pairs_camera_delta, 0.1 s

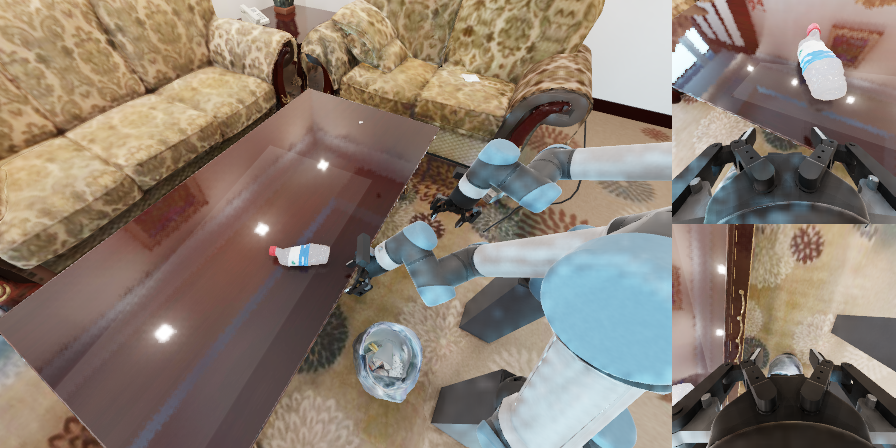R 362 -12 860, -13 56 82, 94 33 -8, 73. L 39 169 812, -60 49 63, 10 -74 67, 85. Camera 1297, 1 -60 -80

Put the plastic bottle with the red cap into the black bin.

R: position x=+0 y=+0 z=+0 grip=+1 | L: position x=-61 y=-91 z=+16 rotation rx=+5.1 ry=-13.9 rz=+2.2 grip=-1
